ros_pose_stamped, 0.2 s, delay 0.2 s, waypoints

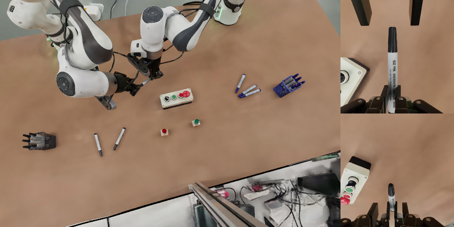R 443 -165 213, -30 47 -83, -85 -53 1, 39. L 395 -82 153, 8 -15 -99, -86 -51 0, 13. Camera 827 -93 951, -26 7 -96, 24 97 0
right_pose: {position: {x: 0.4429, y: -0.1651, z: 0.2126}, orientation: {x: -0.837, y: 0.464, z: 0.255, w: 0.138}}
right_gripper: {position: 0.0394}
left_pose: {position: {x: 0.3952, y: -0.0821, z: 0.1534}, orientation: {x: 0.867, y: -0.492, z: 0.072, w: 0.043}}
left_gripper: {position: 0.0134}

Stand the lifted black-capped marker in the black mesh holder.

right_pose: {position: {x: 0.4396, y: -0.1620, z: 0.2124}, orientation: {x: -0.834, y: 0.468, z: 0.254, w: 0.145}}
right_gripper: {position: 0.0397}
left_pose: {position: {x: 0.3942, y: -0.0863, z: 0.1547}, orientation: {x: 0.869, y: -0.487, z: 0.072, w: 0.041}}
left_gripper: {position: 0.0004}
